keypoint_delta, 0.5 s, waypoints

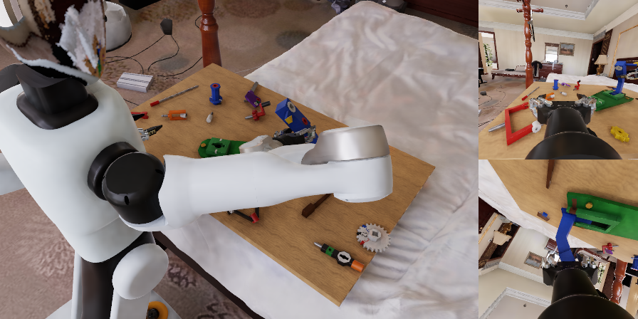R 191 743 896, 51 27 82, -83 41 38, 71. L -280 805 1012, 71 13 69, 70 -9 -70, 101. Camera 1003, 0 70 72, 100 0 0

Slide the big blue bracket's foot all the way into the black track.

R494488470497509506483507501
